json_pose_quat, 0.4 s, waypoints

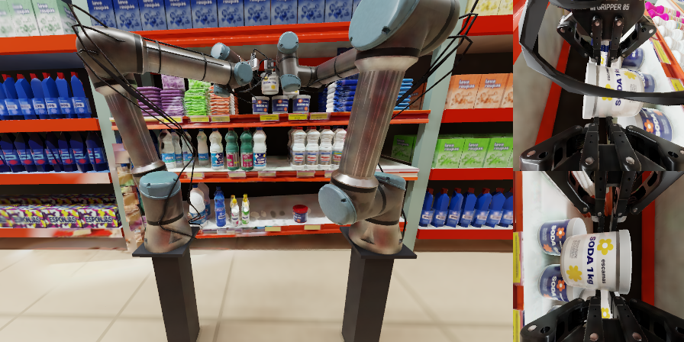R 524 -81 500, 98 0 -21, 21 -1 98, 16. L 537 35 502, 84 -50 -19, -21 1 -98, 15. Camera -559 14 277, 97 4 -25, 4 -100 -2
{"right": {"position": [0.524, -0.081, 0.500], "rotation": [0.441, 0.555, 0.546, 0.447], "gripper": 0.016}, "left": {"position": [0.537, 0.035, 0.502], "rotation": [0.287, -0.413, 0.651, -0.569], "gripper": 0.015}}

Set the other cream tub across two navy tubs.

{"right": {"position": [0.558, -0.077, 0.500], "rotation": [0.439, 0.554, 0.546, 0.450], "gripper": 0.015}, "left": {"position": [0.571, 0.032, 0.502], "rotation": [0.285, -0.410, 0.653, -0.570]}}
